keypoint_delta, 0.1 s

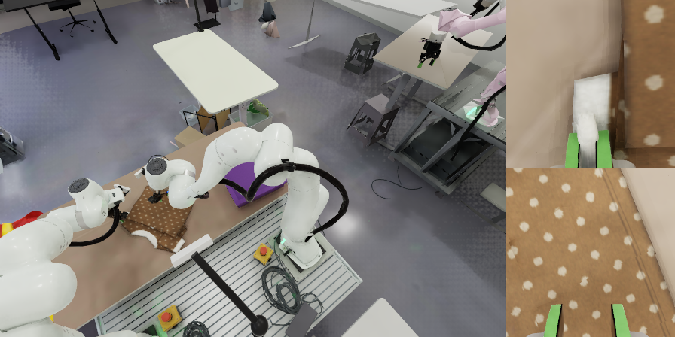R -432 993 537, -27 95 17, 59 3 81, 36. L -639 1060 451, -4 100 5, 98 5 -19, 12. Camera 1081, 0 82 58, 100 0 0

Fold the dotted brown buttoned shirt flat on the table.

R498487459526507511542505484 L500500500489500502512501498
